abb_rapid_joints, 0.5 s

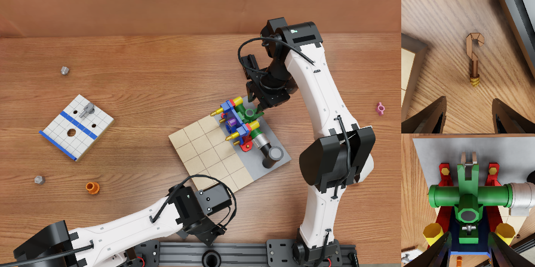R joints 12 123 124 -95 -15 74, 377 -118 183, -13 23 -96, -88 -48 0, 38. L joints -63 78 46 -59 -4 61, 97 73 72, 5 5 -100, -81 59 -1, 44. Camera 25 33 888, 36 0 -93, 0 -100 0
T_ROB_R: MoveAbsJ [12.2,123.5,124.5,-94.9,-15.3,73.6], vmax, fine, tool0;
T_ROB_R: g_MoveTo 38.4;
T_ROB_L: MoveAbsJ [-63.3,78.2,46.0,-58.9,-3.9,61.3], vmax, fine, tool0;
T_ROB_L: g_MoveTo 44.3;

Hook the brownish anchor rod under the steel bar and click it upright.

T_ROB_R: g_MoveTo 39.2;
T_ROB_L: MoveAbsJ [-65.6,79.3,47.4,-59.3,-2.4,58.6], vmax, fine, tool0;
T_ROB_L: g_MoveTo 45.3;
